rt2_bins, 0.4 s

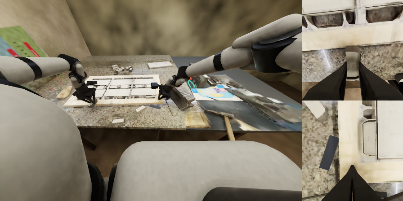R 508 -4 31, 1 43 -90, 100 1 2, 0. L 445 445 66, -1 -1 -100, -6 -100 1, 22. Base. Camera 63 59 468, 70 0 -72, -1 -100 0

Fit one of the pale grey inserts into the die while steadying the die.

0 128 128 128 128 128 128 255 151 113 129 129 127 68 222 128 128 128
